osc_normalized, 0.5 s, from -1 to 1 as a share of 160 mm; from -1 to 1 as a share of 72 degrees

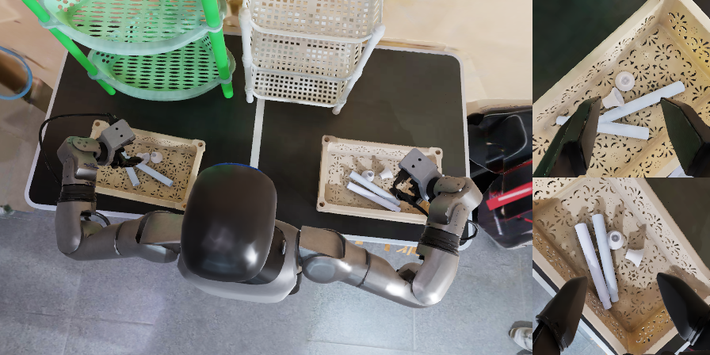R 187 -345 168, 34 33 -88, 77 -63 6, 62. L 207 313 115, 34 -37 -87, -75 -66 -1, 51. Camera -27 -35 920, 24 1 -97, 10 -99 2

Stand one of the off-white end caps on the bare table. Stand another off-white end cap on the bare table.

[0.126, 0.059, -0.159, -0.305, 0.100, 0.444, -0.15, 0.090, -0.026, -0.116, -0.012, -0.005, -0.100, -0.11]
